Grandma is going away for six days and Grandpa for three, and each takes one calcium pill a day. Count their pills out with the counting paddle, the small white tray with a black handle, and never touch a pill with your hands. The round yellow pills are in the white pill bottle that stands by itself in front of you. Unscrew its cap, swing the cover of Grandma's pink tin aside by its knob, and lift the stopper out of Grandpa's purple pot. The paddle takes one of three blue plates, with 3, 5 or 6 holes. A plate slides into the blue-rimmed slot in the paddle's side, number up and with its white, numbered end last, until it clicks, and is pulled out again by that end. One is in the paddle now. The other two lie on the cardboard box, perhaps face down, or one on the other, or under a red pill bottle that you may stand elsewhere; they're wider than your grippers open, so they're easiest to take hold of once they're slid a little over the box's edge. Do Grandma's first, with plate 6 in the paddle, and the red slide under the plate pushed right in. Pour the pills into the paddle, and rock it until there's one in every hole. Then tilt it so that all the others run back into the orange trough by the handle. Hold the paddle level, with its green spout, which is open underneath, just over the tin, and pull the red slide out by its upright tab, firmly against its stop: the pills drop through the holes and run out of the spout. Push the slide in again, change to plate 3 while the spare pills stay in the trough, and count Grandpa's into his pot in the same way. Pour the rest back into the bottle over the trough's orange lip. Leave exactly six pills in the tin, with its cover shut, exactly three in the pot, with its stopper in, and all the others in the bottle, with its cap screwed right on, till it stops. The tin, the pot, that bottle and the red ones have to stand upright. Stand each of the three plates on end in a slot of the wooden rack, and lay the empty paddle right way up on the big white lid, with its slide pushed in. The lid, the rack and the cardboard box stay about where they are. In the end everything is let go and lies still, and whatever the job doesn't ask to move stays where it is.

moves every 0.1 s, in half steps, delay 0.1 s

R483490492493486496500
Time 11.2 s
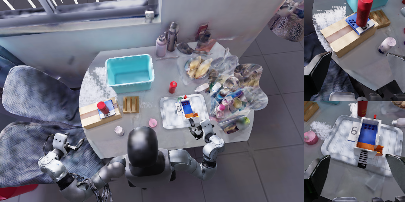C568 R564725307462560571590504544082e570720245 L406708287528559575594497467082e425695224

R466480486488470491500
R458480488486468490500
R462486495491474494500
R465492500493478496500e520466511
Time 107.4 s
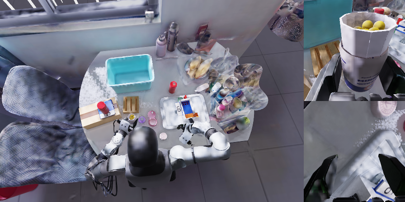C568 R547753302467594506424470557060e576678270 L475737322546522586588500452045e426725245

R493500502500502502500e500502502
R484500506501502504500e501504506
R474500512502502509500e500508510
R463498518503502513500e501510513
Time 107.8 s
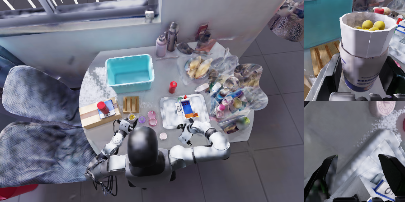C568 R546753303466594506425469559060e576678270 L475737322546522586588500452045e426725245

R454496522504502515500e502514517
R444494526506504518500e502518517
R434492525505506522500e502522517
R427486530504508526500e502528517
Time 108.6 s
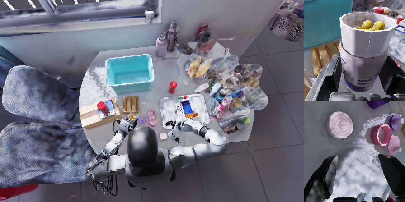C568 R525752308443582509442452566060e577687276 L475737322546522586588500452045e426725245

R423456537499526539500e503544503
R432450535496530540500e503546495
R441446539496534542500e503550488
R455442541493538544500e502550482
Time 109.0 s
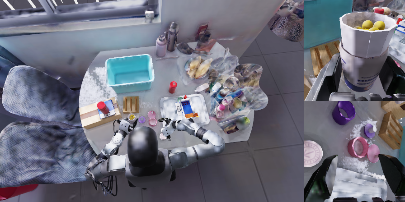C568 R513748312428567516466445577060e577696275 L475737322546522586588500452045e426725245

R471440544492542543500e502550474
R489440547490546543500e500548467
R505440548488548540500e499546461
R524444547487552538500e497542454
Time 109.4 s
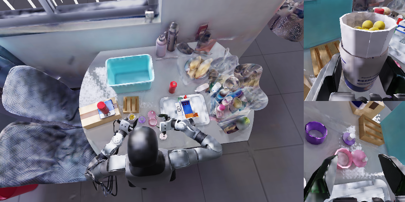C568 R509741318419550531502450586060e577705270 L475737322546522586588500452045e426725245

R541450543485552537500e496538448
R557458538484554533500e493532443
R571464532484554531500e490528438
R583472522483554527500e489522436
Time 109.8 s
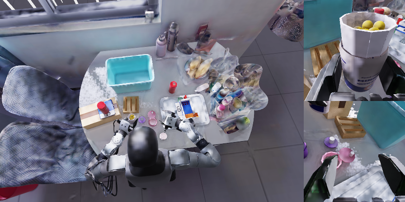C568 R517736324424539552541466585060e576712260 L475737322546522586588500452045e426725245

R592478512484554523500e487514433
R598482503485554519500e486508433
R598486493486552517500e483502434
R600488485486550513500e481498436
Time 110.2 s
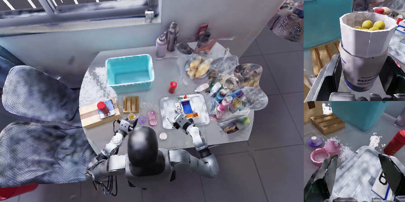C568 R533735324439537570571485569060e574714247 L475737322546522586588500452045e426725245

R596490476486546509500e480494439
R592490469486544507500e477490443
R585492463486540505500e478486447
R578492459489536502500e477484451
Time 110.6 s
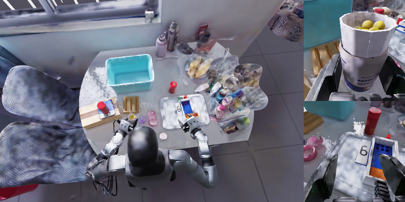C568 R550735320459542581589497546060e570714237 L475737322546522586588500452045e426725245

R568492459490532500500e478484456
R559492461490528498500e480484462
R548492464492522498500e483484469
R538492470493518496500e485486476
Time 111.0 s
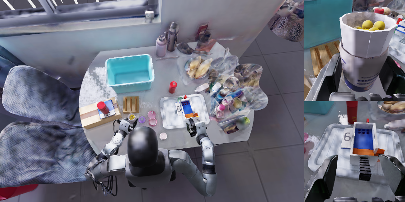C568 R562735313475547585596501528060e566711229 L475737322546522586588500452045e426725245

R528494476495514497500e488490481
R518494484497508497500e493492488
R511496490e496494493
R503498495
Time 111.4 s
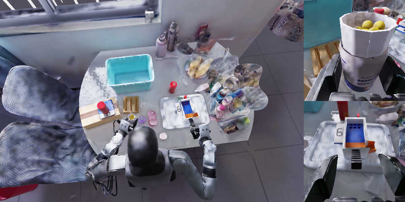C568 R567734309481549585598501521060e564710226 L475737322546522586588500452045e426725245

R503500495
R503500495
R503500497
R503500497
R503500497
R503500497
R503500497
R503500497
R503500497
R503500497
R503500497
R503500497
R503500497
hold
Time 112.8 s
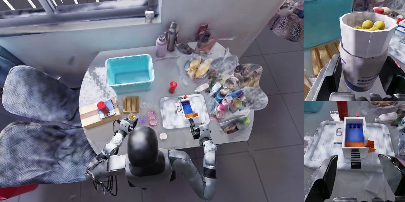C568 R567734309482550585598501520060e564710226 L475737322546522586588500452045e426725245

hold
hold
R500510502
R498522508
R495532511
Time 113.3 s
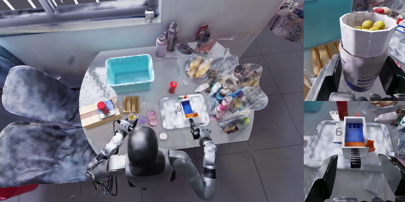C568 R567734309482550585598501520060e564710226 L475737322546522586588500452045e426725245

R495536511
R497536512
R497536512
R498532510
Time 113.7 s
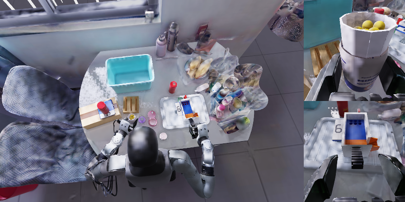C568 R566740311481550585598501521060e564713228 L475737322546522586588500452045e426725245

R495532511
R494530515
R494530517
R494526515
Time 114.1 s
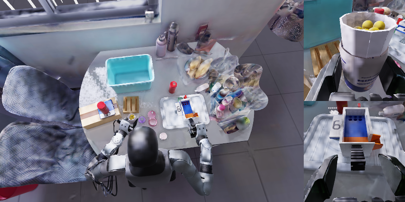C568 R566745313482550585598502520060e563716230 L475737322546522586588500452045e426725245

R493524513
R493522511
R493520511
R495516511
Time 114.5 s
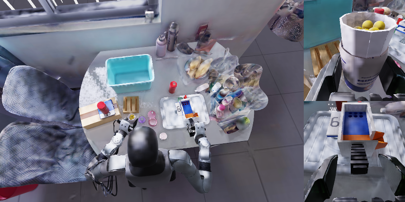C568 R565749315482550585598502520060e563718232 L475737322546522586588500452045e426725245

R494510507
R494508509
R493506511
R495508513
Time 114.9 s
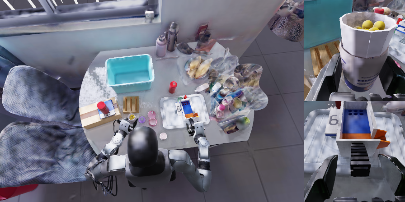C568 R565751316482550585598502520060e563720233 L475737322546522586588500452045e426725245

R495508511
R493506511
R493504511
R493504511
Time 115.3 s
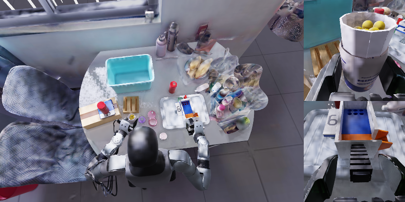C568 R565752318482550585598502520060e563721235 L475737322546522586588500452045e426725245

R495506511
R493506511
R493504511
R493504511
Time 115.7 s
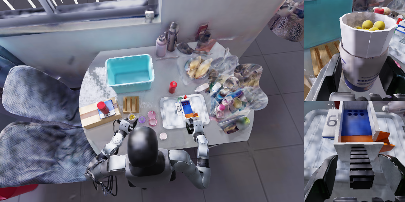C568 R564753319482550585598502520060e563722236 L475737322546522586588500452045e426725245

R493506511
R493506511
R494506509
R494504507
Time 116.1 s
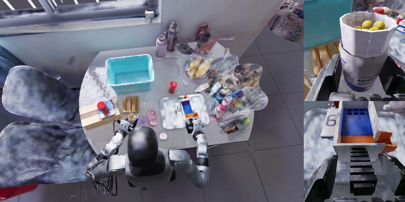C568 R564754320482550585598502520060e564722237 L475737322546522586588500452045e426725245

R494500507500498498460
R495498505500498498460
R495498505500498498460
R495498505502496500472
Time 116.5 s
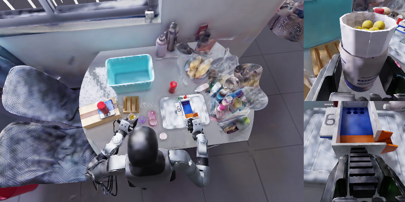C568 R564755321482551584598502519025e564723238 L475737322546522586588500452045e426725245

R495498505502496500479
R495498505502498499479
R495496505500498498479
R495496505
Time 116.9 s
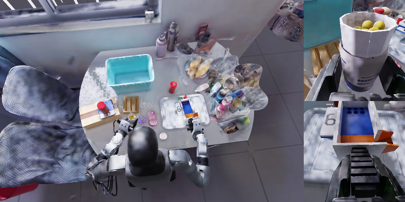C568 R564755321482551584598502520022e564723238 L475737322546522586588500452045e426725245

R495496505
R495498505
R495498505
R495498505
R495498505
R495498505
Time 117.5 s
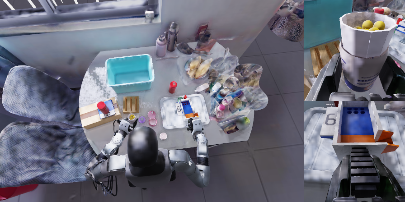C568 R564755321482551584598502520022e564723238 L475737322546522586588500452045e426725245

R495498503
R495498503
R495498503
R495498503
R495498503
R495498503
R495498503
R498498501
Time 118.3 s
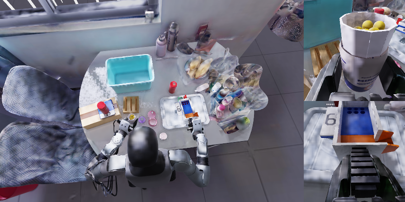C568 R564755321482551584598501520022e564723238 L475737322546522586588500452045e426725245

hold
hold
R498486501 L498496508501502502490
R496474501 L496490516504504507490
R496464501502498500490 L494488523504506509490
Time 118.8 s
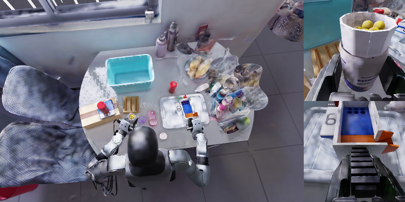C568 R563754321482552584598501520022e564722238 L475736322547522586588502452045e426725246

R497454505506496501490 L492488523503506511490
R498448510508496500490 L492488523502504511490
R496446509508496500490 L492488523503504511490
R494450507506498501490 L492488525504504509490
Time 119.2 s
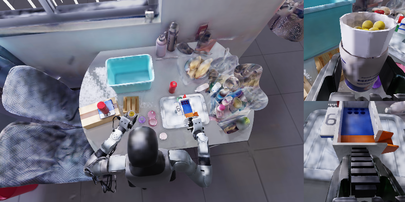C568 R563750320480553582597501523022e566720238 L475733326549522584585509448045e424724250

R498458508506500499490 L491494518502502507490
R489468510506494499490 L491490520502502509490
R481476510506490499490 L492484523503504511490
R474478512506484499490 L491478527505504514490
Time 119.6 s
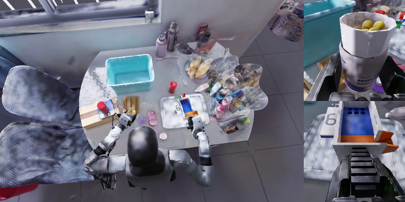C568 R562746321479554582597501524022e568719239 L474731330550522583583514446045e424723254

R470480513506484499490 L490480524505504514490
R468482513506482499490 L489480526505504514490
R470482511506484499490 L490482524505504512490
R469482511506484499490 L492480525505504512490
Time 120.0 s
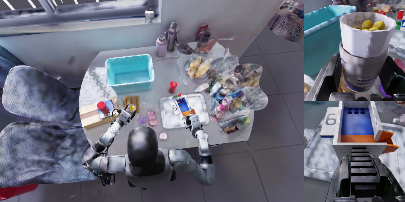C568 R557744322472554580594500533022e569718241 L474727334552523582579523444045e423720259

R468480513506482499490 L494482523507504514490
R464482514504482499490 L496480524506504516490
R464482514504482499490 L494482523506504518490
R462484511504482499490 L494480525508504518490
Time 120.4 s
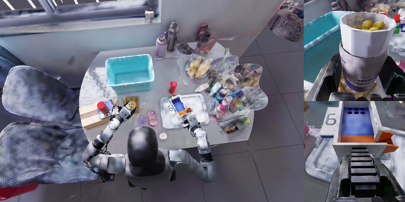C568 R552743323465555576590498543022e571717244 L474724337554523581575530441045e422718263

R475486510504486501490 L491488518505502512490
R473484510504486501490 L496490517505500512490
R470482511504486501490 L498490518507500514490
R466480512502484500490 L501486521508502516490
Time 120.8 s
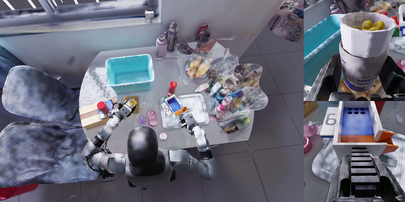C568 R547742324459556572586497550022e573717247 L475721340554525580571538440045e422717267

R462480511502482500490 L501488521508502516490
R462482511502482500490 L501488523509502514490
R469484509504486501490 L500490518507500512490
R469482507504488501490 L502494517505500512490
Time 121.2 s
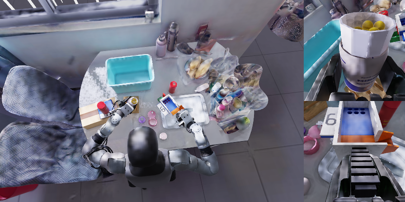C568 R542741325453557567581497559022e574716252 L476719342555526580565546440045e423715271

R469480507502486500490 L508496516507500514490
R465478510502484500490e511482530 L510498519509502514490
R463478509502484500490 L510500519509502514490
R463480508501484502490 L509500521509502514490
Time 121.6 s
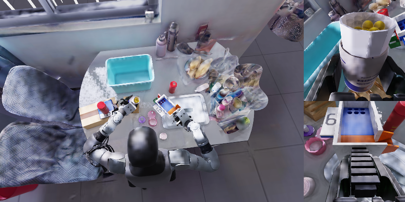C568 R537739325449559562575496566022e575714256 L478720344555527579560553440045e424715274

R469480509503488505490 L510496517509500513490
R472480506503488503490 L501498513506498510490
R470480505501486502490 L496496509503498505490
R466476504504484501490 L494490509
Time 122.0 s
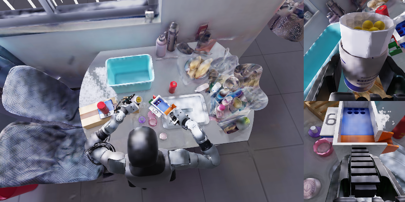C568 R532738326444560557570497572022e576712261 L481721346555529579556558440045e425715276

R464476504502484500490 L494490509
R468478503502486500490 L494488509504496501490
R470478503501488502490 L494488509506496501490
R479482503503492503490 L494488509506496501490
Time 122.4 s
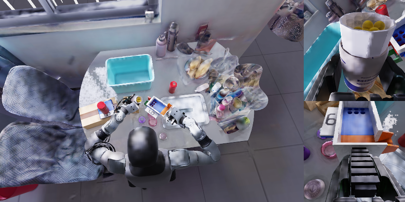C568 R526736325440562551562496578022e576711266 L481721346554529579555558440045e425715276

R481482502503492503490 L496488507
R481480504503492503490 L497488505
R481478504505492503490 L497488505
R481478502505492503490e503484513 L496490507
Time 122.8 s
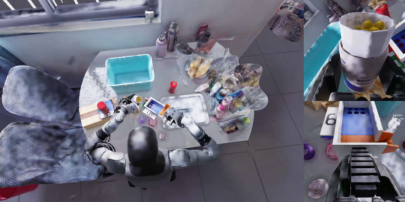C568 R523735324438563547558497581022e576710268 L481721346554529579555558441045e426715276

R483480502504494501490e503484511 L494490507
R482478506505494503490 L494490507
R482476508507494506490 L494490507
R488482505505496503490 L494490507
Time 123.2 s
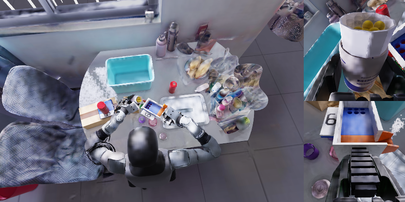C568 R521734323437563544555496584022e577708270 L481721346554529579555559441045e426715276

R486480505505496503490 L494490507
R486480505505496505490 L494490507
R488480507505496503490 L494492507
R488480507505496503490 L497494505
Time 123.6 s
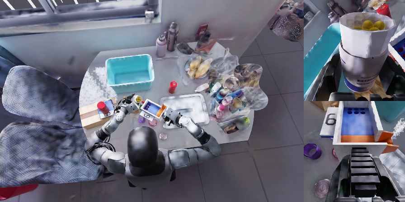C568 R520733322436564542553496585022e577707271 L480720346554528580556559442045e426715277

R488480507505496503490 L499496504
R488482505505496505490 L500494502
R488480507505496503490 L500496502
R486480507505496503490 L500496502
